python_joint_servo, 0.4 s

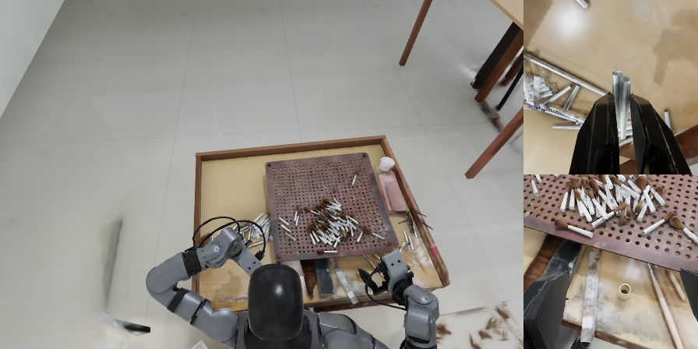R joints 38 -63 -98 -35 72 80 52, 169 -272 160, 73 33 -60, 41 -91 -1, 80. L joints -114 82 -83 -38 -21 26 -81, 218 115 86, 9 -8 -99, -73 67 -12, 11. Camera -111 25 1011, 57 2 -82, 1 -100 -2
right.servo_j([0.669, -1.107, -1.707, -0.605, 1.249, 1.395, 0.906])
right.gripper.move(0.080)
left.servo_j([-1.997, 1.423, -1.447, -0.666, -0.360, 0.447, -1.420])
left.gripper.move(0.011)

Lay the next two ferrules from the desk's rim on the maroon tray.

left.servo_j([-2.086, 1.150, -1.386, -0.612, -0.440, 0.725, -1.362])
left.gripper.move(0.000)
